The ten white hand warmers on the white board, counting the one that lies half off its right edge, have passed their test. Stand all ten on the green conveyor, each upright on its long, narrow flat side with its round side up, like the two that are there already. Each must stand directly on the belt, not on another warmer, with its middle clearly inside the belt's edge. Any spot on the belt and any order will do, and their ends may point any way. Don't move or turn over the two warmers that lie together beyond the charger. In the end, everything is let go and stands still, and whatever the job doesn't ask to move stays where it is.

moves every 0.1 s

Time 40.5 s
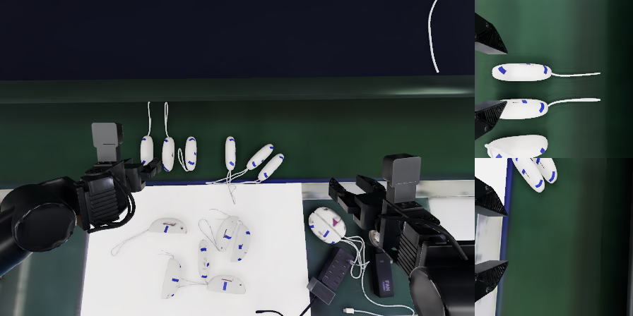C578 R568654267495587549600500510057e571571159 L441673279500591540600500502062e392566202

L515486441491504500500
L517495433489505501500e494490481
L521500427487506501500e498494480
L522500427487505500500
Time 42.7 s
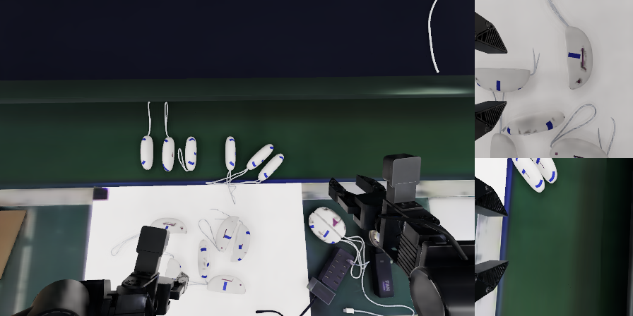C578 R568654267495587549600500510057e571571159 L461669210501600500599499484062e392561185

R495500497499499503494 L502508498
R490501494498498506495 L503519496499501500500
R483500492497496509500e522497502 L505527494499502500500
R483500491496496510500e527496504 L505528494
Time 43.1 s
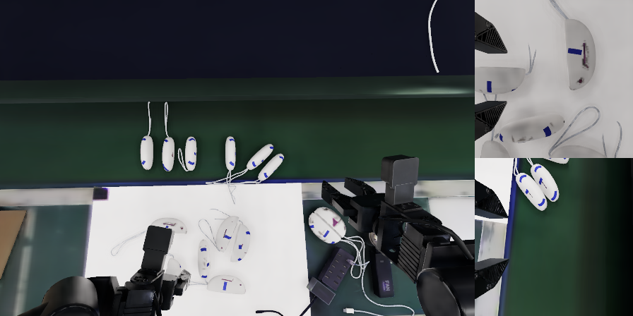C578 R561654265483587546598512513052e575570159 L461677210500600500599500483062e395565185

R486501490495495509500 L504526495
R483501490495496511500 L502518497
R482500492496496511500 L502511497
R483500492496496511500e518499506 L503505497500501500468
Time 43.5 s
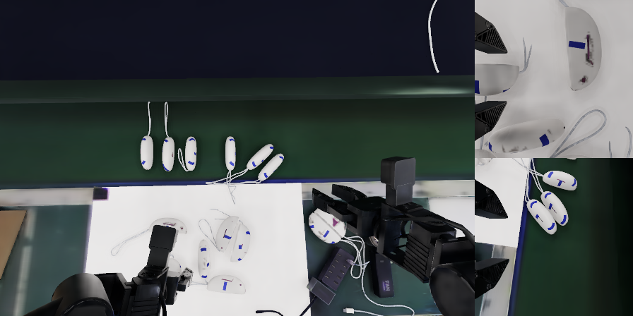C578 R554655261468586540595527518052e580570161 L461683210500600500599500483062e398568185

R482500492496496511500e521498508 L503502496500501500468
R486501493496496510500 L503500496499500499475
R482500492496496511500 L502500496499500499490
R482500492496496511500 L501491497500500500490
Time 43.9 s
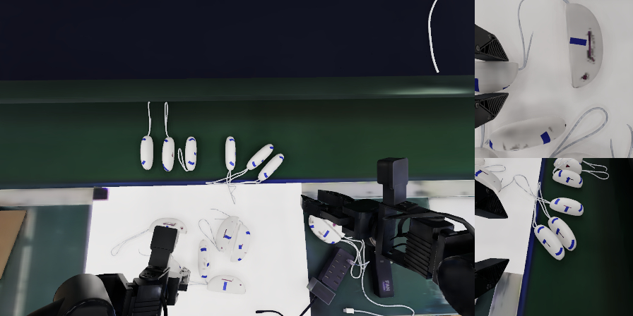C578 R545655257450581531587545521052e587570164 L462683209500600500599500483041e398568184

R481500492496495512500 L500482498500500500490
R481501492496495512500e514502512 L505469500499499498490
R481501492496496511500 L507461507500498498490
R481501491496496511500 L520467523502492493490
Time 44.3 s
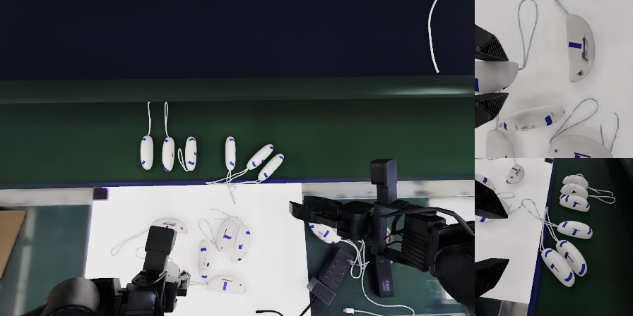C578 R537655253435573523576561523052e591571168 L465671210503600500599497486041e395565185

R479499492496495512500 L532477533502487489490
R480500492496495512500 L542485544503483486490
R480500493496496512500 L549489551504481484490
R480500492495496511500 L551491554504480483490e528522493
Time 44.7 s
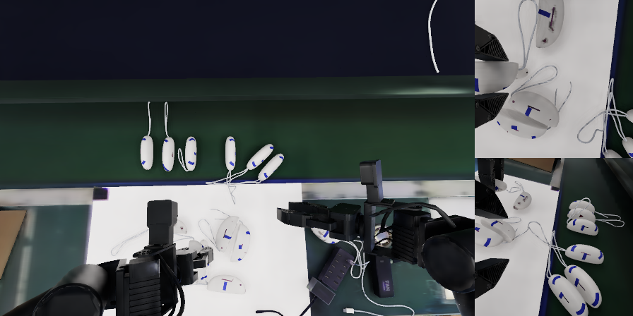C578 R528655249422561514563574523052e593573172 L482665226523597506597477509041e400569184

R479500492496495511500 L550491553503480483490e533524493
R479500492496495511500 L550491552502480483490
R480500491496496511500 L550491550503481484490
R484499494497497509500 L540492543503484487490
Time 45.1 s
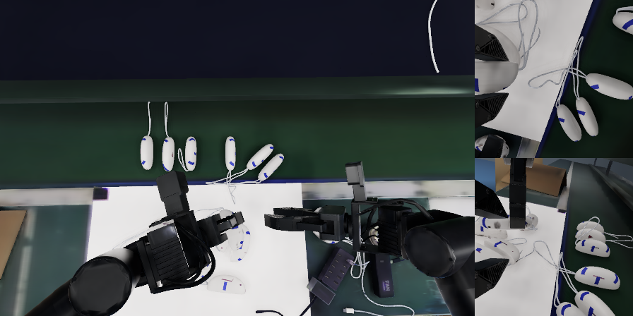C578 R520655245413549506549584522052e593576177 L502662245541590517584456531041e412577182

R488500496498498507500 L531493533502488490490
R494500499499499504500 L515497520501493495490
R498500500 L506498510500497497490
L500499505
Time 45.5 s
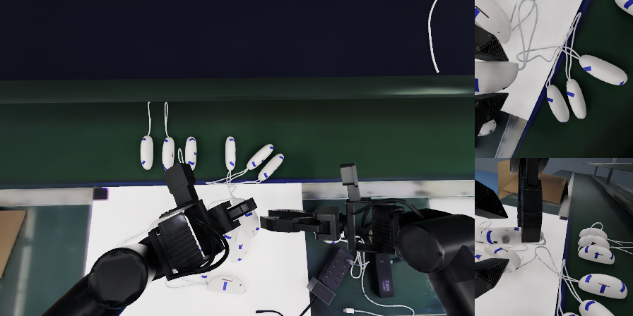C578 R518655244411545504545587521052e593577179 L508661251546587521578450538041e418580182

L499499505
L499500503
L499500503
L499499503
L499499502
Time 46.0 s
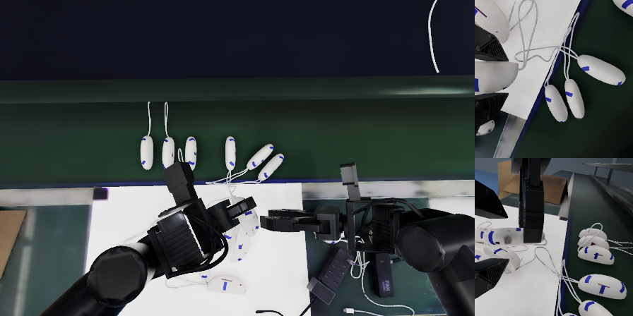C578 R518655245411545504545587521052e593577179 L508661251546586521578450538041e418580182

hold
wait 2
R495502500
R490503499
R482508500
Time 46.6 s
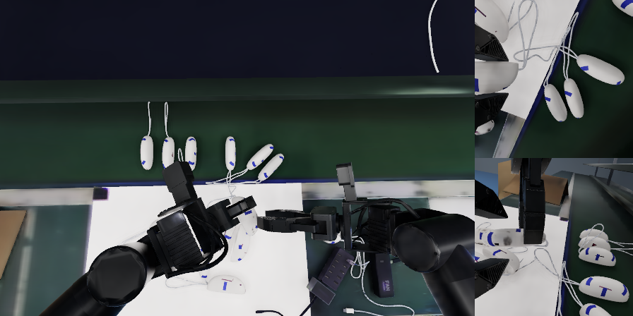C578 R515656244411545504545587521052e591577180 L508661252546586521577449538041e418580182

R476511501
R477510501
R481508501
R490505501500500499468
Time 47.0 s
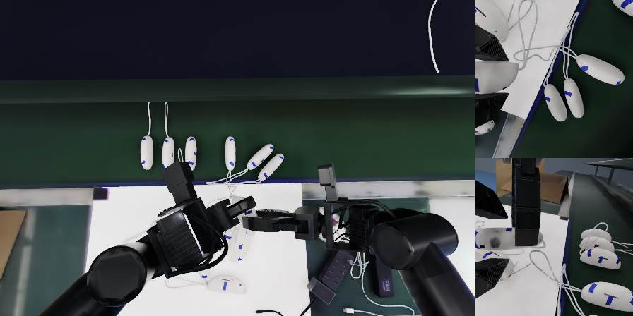C578 R508659244411545504545587521049e587580181 L508661252546586522577449538041e418580182

R495502501499500500468
R499501501500500500475
R498500501500500500490
R499500501500500500490 L500500500500500500518
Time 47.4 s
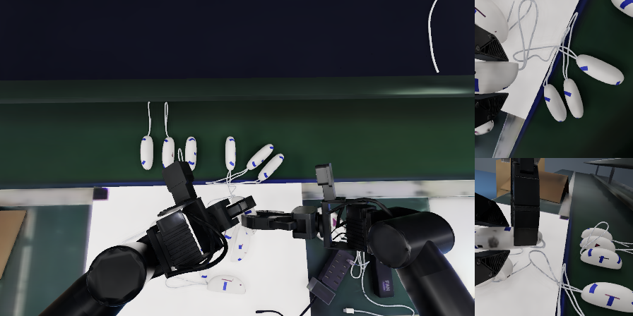C578 R507660244411546503545587521030e587580181 L508661252546586522577449538042e418580182

R499500501500500500491 L500500500500500500518
R501504502 L497494498500500500515
R504508502e507500507 L494488497500500500506
R513513507501501497490e509499508 L483485494499497502507
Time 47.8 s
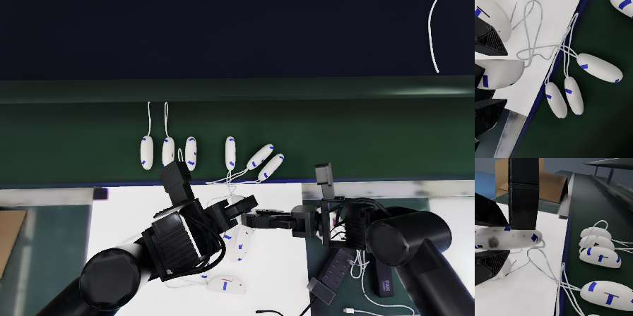C578 R507661245411545504545587521030e587581182 L507658251546586522577449538057e417579181

R523518510501502494490 L474484491497493503506
R538514520503505487490 L459496487492483506500
R552510528505507480490 L448509486488475508500
R560504532507509477490 L443519482485469509500
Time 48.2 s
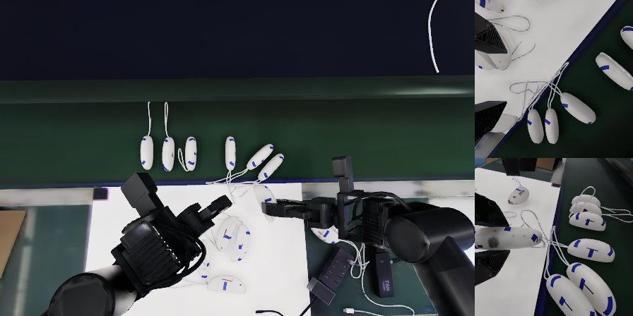C578 R524667254424563513564574521030e590579182 L489657248532592522567462564062e415574172

R562503532507510475490 L441522483484466510500
R563502532507510474490 L441523482484465510500
R562500533507510474490 L441523483484465510500
R562500533507511474490 L446522484485468509500
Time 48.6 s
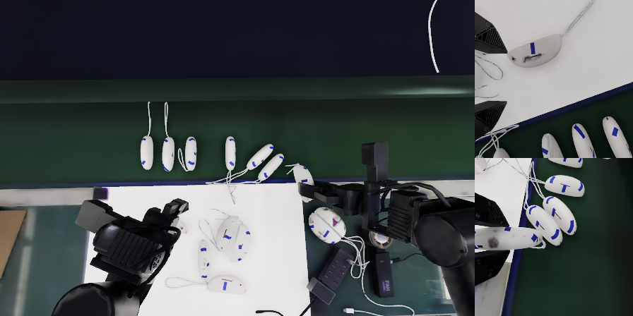C578 R550669267456585529590541515030e589578178 L465665242509599511531487594062e424572163

R561500533507511474490 L450520488487471508500
R558500531507510476490 L466514492492480506500
R556500532507509477490e498505509 L480508497496488503500
R542500525505506483490e503503510 L492504498497495501500
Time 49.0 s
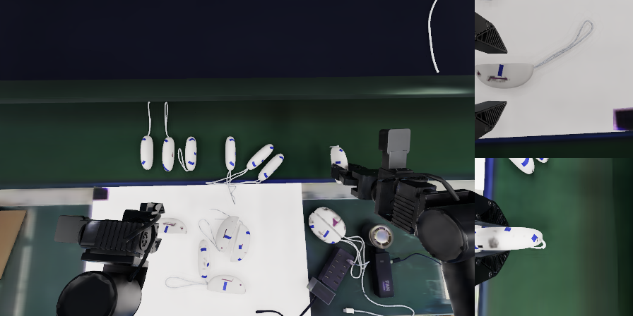C578 R574670279492591540600507504030e586579179 L453670239501600502508498600062e430574162

R527500517503504489490 L496501500
R513500508501502495490 L499500500e492500504
R503500503 Le492500503
L503501499
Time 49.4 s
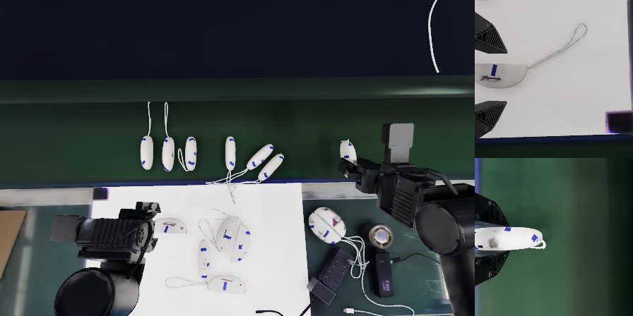C578 R579670282499591542600500502030e586580180 L451670239500600501506499600062e428575164

L505501499
L503500499
L502500498
hold
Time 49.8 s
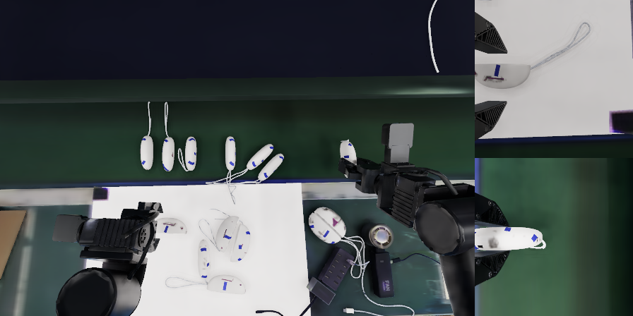C578 R579670282499591542600500502030e586580181 L452670239500600501507499600062e428575164

hold
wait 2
R500505504 L501503500
R500510508 L501505500
R499519516 L501514500
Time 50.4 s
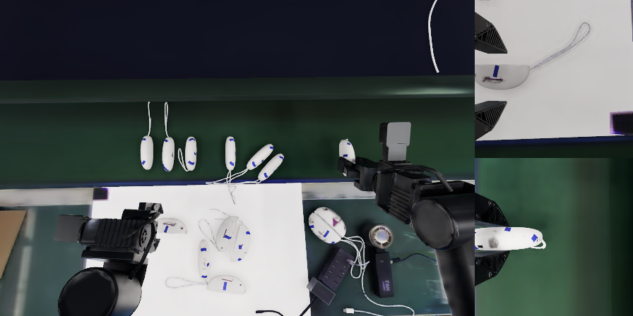C578 R579673284499591542600501502030e586581183 L452672239500600501507499600062e428575164

R499526521 L502522500500499500500
R499523517 L502526499
R499518511e505502515 L502525500e498507513
R499511505501500500518e507500508 L501518501e494505511
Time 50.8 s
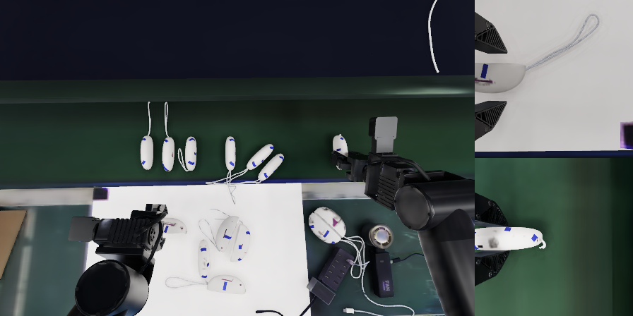C578 R579681289498591542600501501030e586583190 L453680238501600500505500600062e429577167

R501506501500499499518 L499510502
R499502500500499500515 L499505502500500500468
R499501500500500500506 L500502500500500500468
R500494497 L500501501500500500475
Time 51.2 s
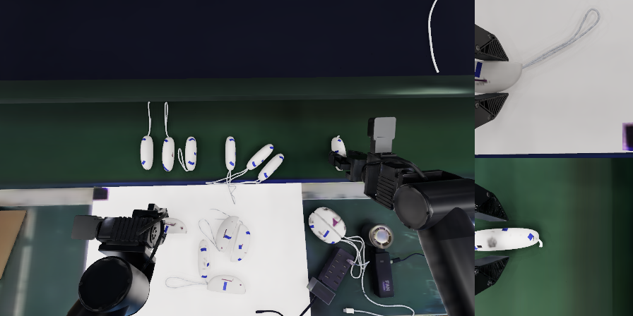C578 R579682290499591542600501502046e588583190 L452683239500600500506500600041e428578169

R500488494 L500500500500500500490
R498475488500500501506 L500491500500500500490e492498501
R496465483499499501506 L500482500500500500490e490496498
R483466480498496506500e512488481 L504469503502503499490
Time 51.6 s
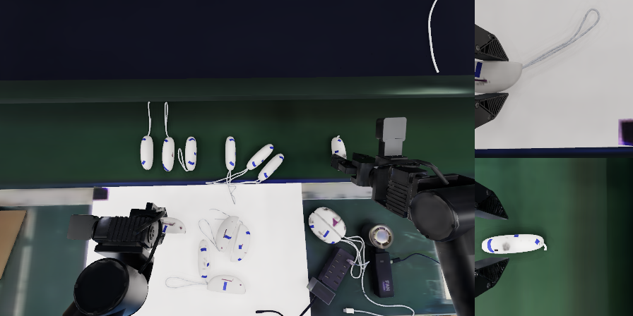C578 R576671285495591541600504503050e589581185 L453678239501600501506499600041e426577168

R469472479498494511500e512489484 L508461504503504498490
R459481476497492514500 L524467511508512495490
R450485476496490517500 L539477518513520492490
R448487476495490518500 L550486522517526488490
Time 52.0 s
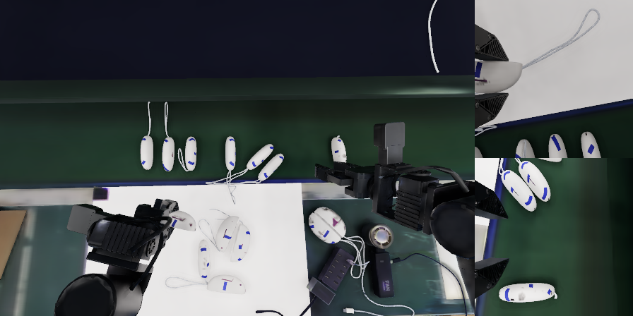C578 R560664277473589536596524513051e593578181 L462667244508599511522487597041e421574166

R447487476495490518500 L554490526519529487490
R446488476495489519500 L554492528520531487490
R446488476495489519500 L555493530521531487490
R447488477495490518500 L553493531521530488490
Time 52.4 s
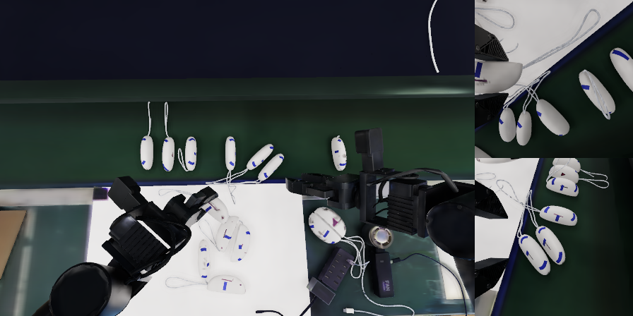C578 R535657267442578522581553525051e595577183 L489663256541586530555450567041e412574176

R446487477495490518500 L553492531521530488490
R454490481496491515500 L544493529518525489490
R463492485497493513500 L535495526514519492490
R478495491498496508500 L521497517508511496490e507509519
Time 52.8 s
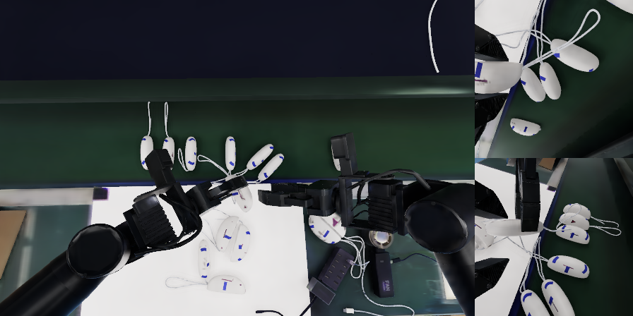C578 R518653260425565511565570530051e595578186 L506661265562572531564431534041e410578190

R491499495499498503500 L510497510504505498490
R497500499 L503498506
L498499508
L498499506
